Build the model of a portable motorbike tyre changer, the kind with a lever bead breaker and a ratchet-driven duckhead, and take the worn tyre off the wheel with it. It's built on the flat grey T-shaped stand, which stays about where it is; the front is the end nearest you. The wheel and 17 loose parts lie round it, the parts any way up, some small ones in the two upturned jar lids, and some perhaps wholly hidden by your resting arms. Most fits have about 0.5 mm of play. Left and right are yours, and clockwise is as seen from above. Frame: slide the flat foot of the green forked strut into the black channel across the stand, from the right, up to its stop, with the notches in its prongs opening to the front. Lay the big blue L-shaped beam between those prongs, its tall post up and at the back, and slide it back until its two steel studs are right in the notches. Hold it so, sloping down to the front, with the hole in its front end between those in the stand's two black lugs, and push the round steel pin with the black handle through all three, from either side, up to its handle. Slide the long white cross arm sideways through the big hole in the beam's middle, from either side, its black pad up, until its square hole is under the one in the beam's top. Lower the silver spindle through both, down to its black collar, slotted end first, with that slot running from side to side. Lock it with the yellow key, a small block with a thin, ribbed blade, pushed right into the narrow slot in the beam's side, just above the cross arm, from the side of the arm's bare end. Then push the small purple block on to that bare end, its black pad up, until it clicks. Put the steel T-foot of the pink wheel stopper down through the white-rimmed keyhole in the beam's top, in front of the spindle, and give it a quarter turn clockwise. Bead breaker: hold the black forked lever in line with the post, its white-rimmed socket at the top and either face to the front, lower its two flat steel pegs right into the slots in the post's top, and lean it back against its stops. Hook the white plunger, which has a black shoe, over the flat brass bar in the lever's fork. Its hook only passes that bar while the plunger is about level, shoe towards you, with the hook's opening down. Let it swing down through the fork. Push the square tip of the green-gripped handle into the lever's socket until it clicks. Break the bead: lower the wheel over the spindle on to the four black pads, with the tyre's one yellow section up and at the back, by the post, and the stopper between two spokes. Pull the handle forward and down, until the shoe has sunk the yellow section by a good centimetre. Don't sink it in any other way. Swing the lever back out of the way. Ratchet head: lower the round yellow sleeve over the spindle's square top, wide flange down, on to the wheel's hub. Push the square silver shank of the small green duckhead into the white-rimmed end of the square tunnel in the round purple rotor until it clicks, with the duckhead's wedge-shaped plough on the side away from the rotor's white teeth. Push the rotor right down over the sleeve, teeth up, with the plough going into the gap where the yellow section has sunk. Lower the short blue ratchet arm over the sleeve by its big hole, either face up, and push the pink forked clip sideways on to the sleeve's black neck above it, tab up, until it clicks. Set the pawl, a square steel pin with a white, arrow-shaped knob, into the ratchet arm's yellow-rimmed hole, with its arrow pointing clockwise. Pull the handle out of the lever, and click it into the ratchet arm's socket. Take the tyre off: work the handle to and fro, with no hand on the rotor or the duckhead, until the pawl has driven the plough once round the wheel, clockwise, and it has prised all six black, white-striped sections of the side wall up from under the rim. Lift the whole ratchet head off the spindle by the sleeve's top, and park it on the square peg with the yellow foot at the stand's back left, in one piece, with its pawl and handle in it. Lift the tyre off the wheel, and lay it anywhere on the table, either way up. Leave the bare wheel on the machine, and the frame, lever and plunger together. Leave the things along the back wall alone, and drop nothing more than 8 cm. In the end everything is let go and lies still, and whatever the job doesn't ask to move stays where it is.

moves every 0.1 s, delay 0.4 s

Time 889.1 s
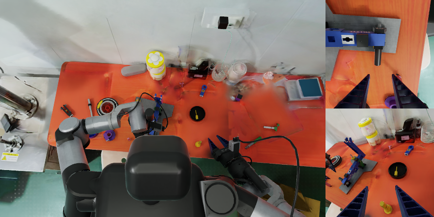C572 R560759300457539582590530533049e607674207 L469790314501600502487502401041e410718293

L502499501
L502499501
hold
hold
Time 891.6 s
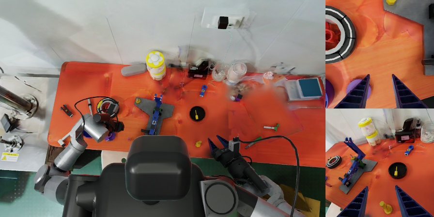C572 R560759300457539582590530533049e607674207 L438792322519592534597488479041e390734248

L416497464502468507500e501486456
L426494462502473508500e501486462
L435491465502477508500e502486468
L448490469502482506500e502487475
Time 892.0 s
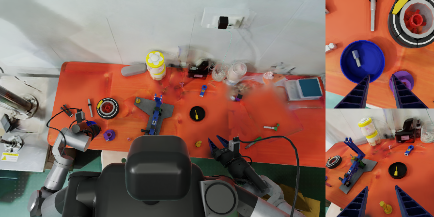C572 R560759300457539582590530533049e607674207 L402795314494591540593491536041e389732227

L462491476501488505500e502490481
L478494485500493504500e501494489
L491497494500497502500e500497495
L497499498
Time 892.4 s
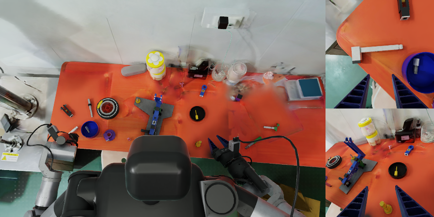C572 R560759300457539582590530533049e607674207 L373792300470588536574498567041e389727213

L498500499
hold
L499500499
hold
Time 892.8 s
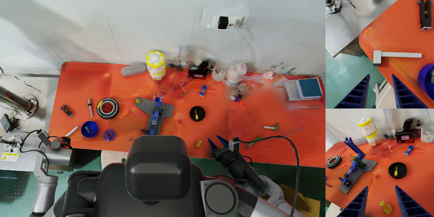C572 R560759300457539582590530533049e607674207 L366790295463587534568500574041e390725209

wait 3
L500499502500492499495
L501499504501484497495
L504498508502482496500
L503499507501482497500
L503499508501483497500
L504500508501482496500
L503500508501482496500
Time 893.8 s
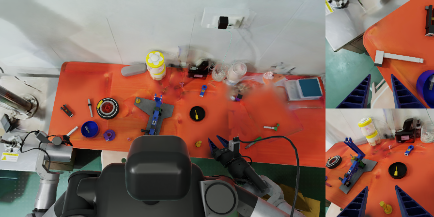C572 R560759300457539582590530533049e607674207 L365790295460587528555498583037e391728213

L504500509501482497500e497505526
L504501510501482497500e495502526
L503501510500483497500
L504502510500482496500
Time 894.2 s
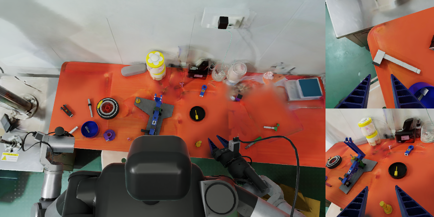C572 R560759300457539582590530533049e607674207 L366790297458589518531496595037e392734222

L505504511501482496500
L505505512501482497500e499499525
L505505513501482497500e495495524
L504505513501483497500
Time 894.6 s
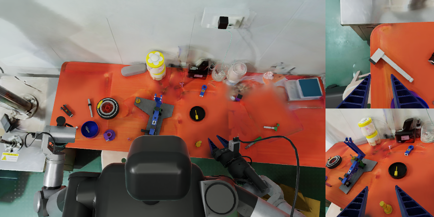C572 R560759300457539582590530533049e607674207 L366790301458591507504494600037e392736233

L506507513501482496500
L506507513501482497500e495491524
L505507514500482497500
L504507514500484497500
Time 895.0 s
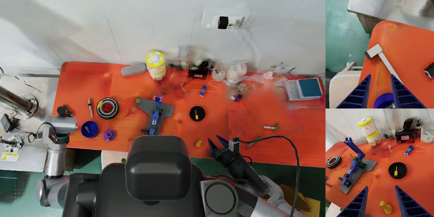C572 R560759300457539582590530533049e607674207 L368792304461592499480493598037e392736242

L505507512501486497500
L505506509501489498500
L504503506500494499500e493491508
L503502505500495499500e490488506
